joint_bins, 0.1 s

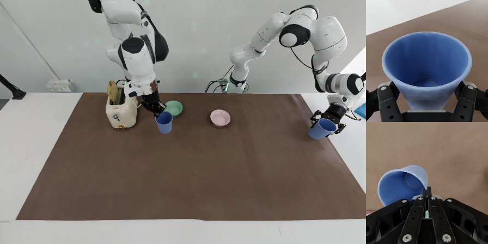R joints 13 1 10 -111 5 116 47, 524 -156 194, 4 10 -99, -43 -90 -10, 3. L joints 17 28 33 -109 -80 90 136, 551 693 89, 63 -68 -37, -73 -68 0, 73. Camera 995 -37 788, -59 1 -81, 0 100 1

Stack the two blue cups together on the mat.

128 129 129 131 128 126 129 0 124 126 128 125 130 128 128 95
